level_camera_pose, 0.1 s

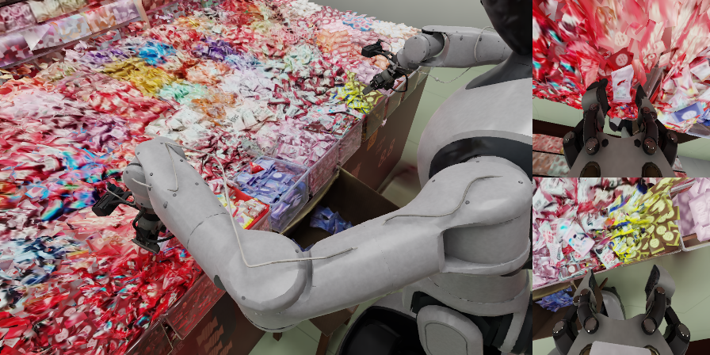R 383 618 1115, -35 82 46, 80 0 60, 90. L -259 659 490, -24 97 8, 32 0 95, 44. Camera 882, 0 69 73, 100 0 0
R596654529465582546580500560090 L435665373476597508532500595044

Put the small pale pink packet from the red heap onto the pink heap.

R596655529466582546580500560090 L435666373477597508532500595045
